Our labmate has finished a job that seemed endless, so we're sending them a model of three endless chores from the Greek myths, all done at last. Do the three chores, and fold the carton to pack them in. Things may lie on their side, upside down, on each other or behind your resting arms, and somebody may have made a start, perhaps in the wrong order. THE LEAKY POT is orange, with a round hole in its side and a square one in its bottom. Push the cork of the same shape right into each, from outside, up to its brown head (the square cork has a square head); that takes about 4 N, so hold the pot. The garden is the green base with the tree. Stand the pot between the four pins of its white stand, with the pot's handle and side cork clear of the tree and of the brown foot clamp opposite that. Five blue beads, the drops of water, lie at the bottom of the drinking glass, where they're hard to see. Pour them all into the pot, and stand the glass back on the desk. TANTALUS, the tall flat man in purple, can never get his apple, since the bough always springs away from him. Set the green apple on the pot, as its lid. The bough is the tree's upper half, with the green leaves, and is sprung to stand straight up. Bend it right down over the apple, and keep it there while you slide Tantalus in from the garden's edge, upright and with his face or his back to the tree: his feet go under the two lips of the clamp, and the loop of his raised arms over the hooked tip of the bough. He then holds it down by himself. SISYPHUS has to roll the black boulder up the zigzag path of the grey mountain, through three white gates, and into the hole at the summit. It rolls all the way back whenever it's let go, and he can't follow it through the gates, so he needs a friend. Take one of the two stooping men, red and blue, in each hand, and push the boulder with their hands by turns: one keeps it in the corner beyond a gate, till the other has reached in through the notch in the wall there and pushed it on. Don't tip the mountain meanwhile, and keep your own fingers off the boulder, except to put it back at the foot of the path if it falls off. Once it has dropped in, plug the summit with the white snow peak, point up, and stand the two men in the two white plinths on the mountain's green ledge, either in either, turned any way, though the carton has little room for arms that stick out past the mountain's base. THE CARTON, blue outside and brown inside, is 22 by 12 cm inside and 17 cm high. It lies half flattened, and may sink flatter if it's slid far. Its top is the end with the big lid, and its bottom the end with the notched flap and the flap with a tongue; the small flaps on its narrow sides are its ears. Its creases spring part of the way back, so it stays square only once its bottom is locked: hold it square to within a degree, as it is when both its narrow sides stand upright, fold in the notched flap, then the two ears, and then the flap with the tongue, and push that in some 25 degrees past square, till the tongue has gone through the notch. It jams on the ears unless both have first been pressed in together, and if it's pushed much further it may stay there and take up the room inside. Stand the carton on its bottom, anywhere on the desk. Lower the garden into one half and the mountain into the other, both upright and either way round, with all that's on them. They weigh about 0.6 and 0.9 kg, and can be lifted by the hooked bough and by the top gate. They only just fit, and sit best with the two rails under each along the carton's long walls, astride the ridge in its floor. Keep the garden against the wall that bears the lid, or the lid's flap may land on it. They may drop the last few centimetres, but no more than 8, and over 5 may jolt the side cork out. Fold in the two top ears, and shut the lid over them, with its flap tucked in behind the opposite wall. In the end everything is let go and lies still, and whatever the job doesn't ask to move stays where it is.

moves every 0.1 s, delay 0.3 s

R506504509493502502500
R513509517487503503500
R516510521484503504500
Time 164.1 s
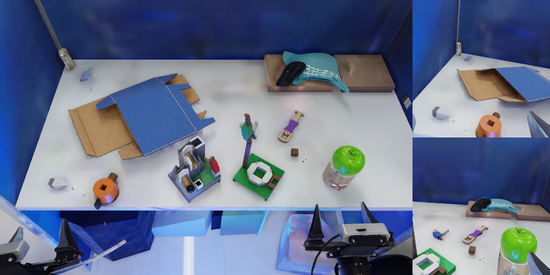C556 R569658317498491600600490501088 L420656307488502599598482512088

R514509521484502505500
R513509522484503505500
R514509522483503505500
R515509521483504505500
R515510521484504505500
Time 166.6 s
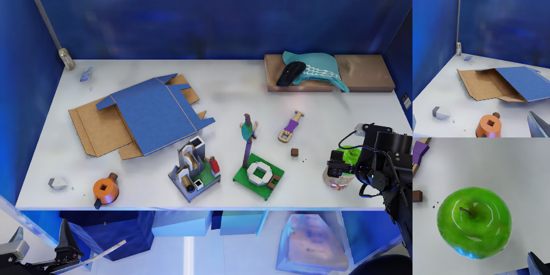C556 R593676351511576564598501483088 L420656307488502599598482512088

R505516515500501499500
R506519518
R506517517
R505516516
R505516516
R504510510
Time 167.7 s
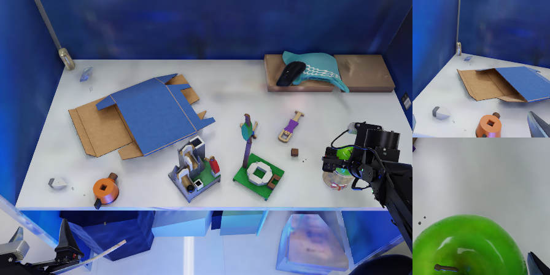C556 R595687360511577563598501482083 L420656307488502599598482512088

R501499500501501500460
R501489500
R501479501
R500471501
R499471499
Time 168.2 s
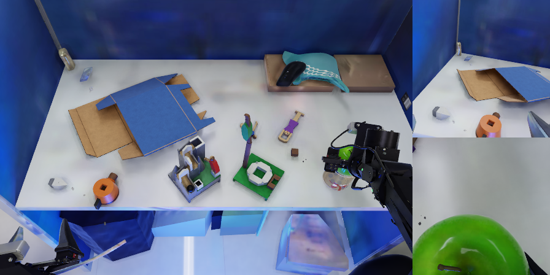C556 R595687360511577563598501482078 L420656307488502599598482512088

R499483498
R500494498
hold
hold
hold
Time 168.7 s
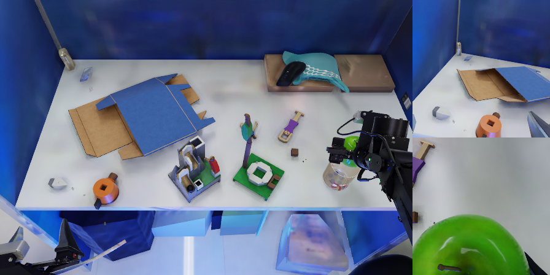C556 R595677361511576564598501482078 L420656307488502599598482512088

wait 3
R505500514 L500503502499499495460
R510501528 L500506503498499491460
R513504536 L500507504498498488460
R509503523 L500504502499499491473
R508502523 L499504503500498491485
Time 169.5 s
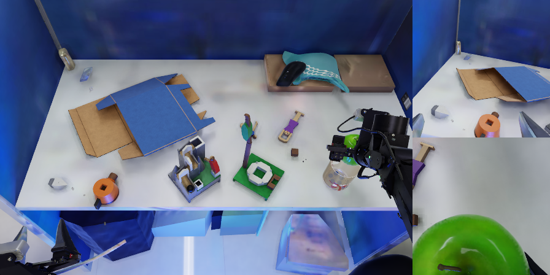C556 R596677364512576564598501482078 L421657307488503599597479512065

R511502530 L499505504499498489495
R513504536 L499506504499498488500
R508504522 L500502502500499491500
R507506521 L500503503500498491500
R510509528 L500504504499498489500
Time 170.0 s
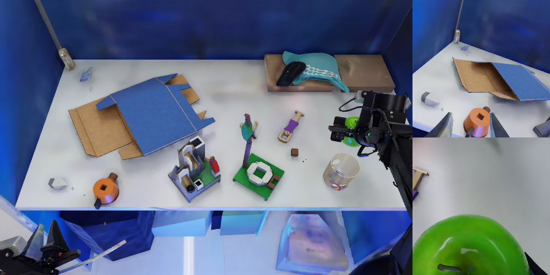C556 R601678379512576564598501481078 L421660309487508599592464515028

R512512533 L499506504499498487500
R510522525 L499506504499498486500
R507530518 L501506505499498485500
R505530514 L502505505499499487500
R503531509 L501505505499499486500
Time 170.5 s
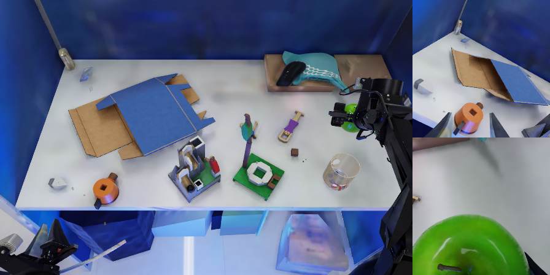C556 R604681391512576564598501481078 L421663310486511598586452518028

R502534505 L501506505499498485500
R501530502 L501505504499499487500
R500524502 L501506505499498485500
R500520504 L502508506498498482500
R500519503 L502509506498498481500
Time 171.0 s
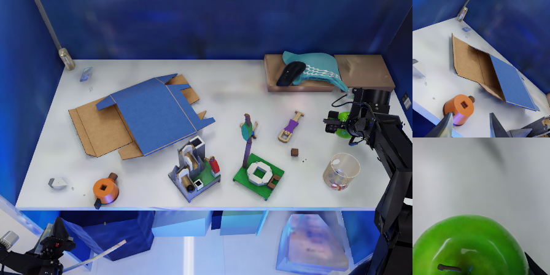C556 R606697396512577563598501481078 L421667312486518597571434522028

R499517501 L502509506498498480500
R499508502501498500514 L502509507498498480500
R499503502501498500511 L502509507499498480500
R499502501500499500509 L502509507499498480500
R500502500 L502508507499498480500
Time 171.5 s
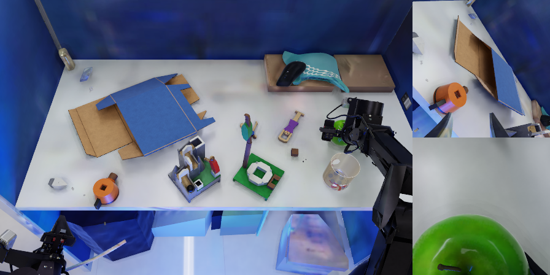C556 R606705396512577563598501481078 L421672314489525596550418528028

R500488496 L502507506498498480500
R499473493 L502507506499498481500
R499472494 L502504505500499487500
R497469494501498499500 L502504505500499487500
R495470489499496500500 L501505506499498485500
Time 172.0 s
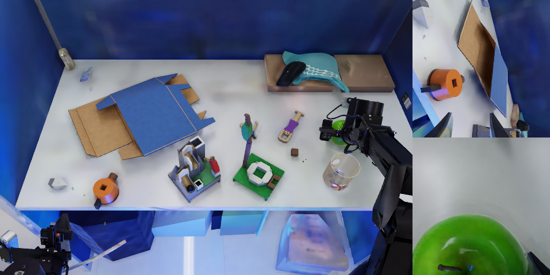C556 R606704396511577563598501482087 L422678317493532595522408532028

R496475491499496500500 L501504504499499488500
R492486494499490499500 L502504504499499486500
R486498493497483498500 L502506506499498483500
R482502493496479498500 L502509507498498481500
R482502494497479498500 L502508507499498481500
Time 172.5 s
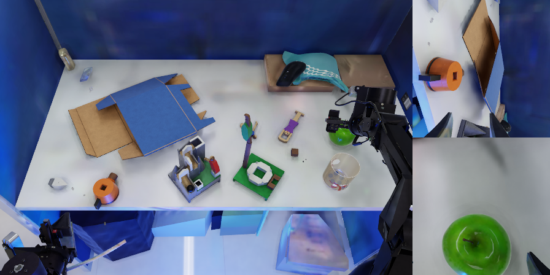C556 R605690393509576565599501486087 L422681319498535594501406535028

R483503495498479498460 L503507507499498480500
R483504495498478498460 L503506507499498480500
R483505495498478498469 L502506507499498480500
R482507494497478498488 L502507507499498480500
R481508494496478498500 L503506507499498480500
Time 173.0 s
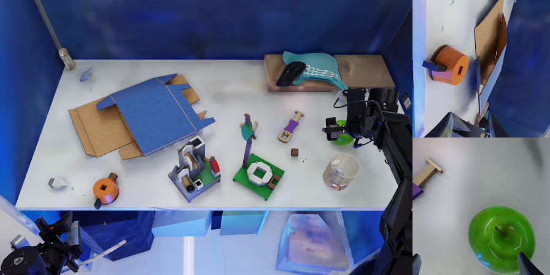C556 R598690390492578562599498516063 L422687322505539592473412538028

R481508494497478498500 L503506507499498480500
R480508493497478499500 L502506507499498481500
R480508493497478499500 L502506507499498481500
R480507493497478499500 L503506508499498480500
R480507492496478499500 L503506508499498480500
